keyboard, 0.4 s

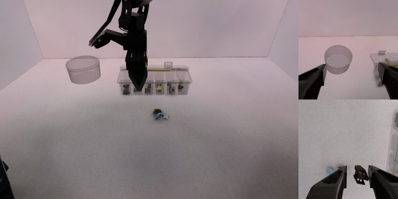R -28 244 421, -1 100 2, 0 -2 100, 26. L -254 1 373, 13 42 90, 99 -10 -10, 69. Camera 337, -1 59 81, 100 1 0

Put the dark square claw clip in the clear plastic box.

R> a12 r3 w58 x7
